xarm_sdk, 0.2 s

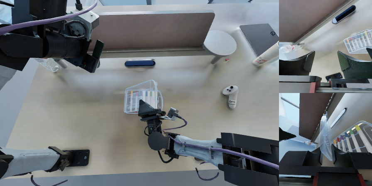R 235 -18 112, 100 6 -4, 0 -52 -85, 29. L 369 193 283, 62 -18 -76, -49 -85 -20, 85. Camera 89 11 625, 36 -2 -93, -4 -100 0
right.set_servo_cartesian([235.1, -18.3, 112.0, -92.6, -31.6, -85.4])
right.set_gripper_position(279)
left.set_servo_cartesian([368.5, 193.3, 283.0, -165.3, -38.2, -39.4])
left.set_gripper_position(835)

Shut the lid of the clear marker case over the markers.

right.set_servo_cartesian([227.5, -19.6, 83.4, -103.3, -26.4, -72.2])
right.set_gripper_position(331)
left.set_servo_cartesian([382.4, 188.9, 276.9, -164.1, -39.3, -39.0])
left.set_gripper_position(846)
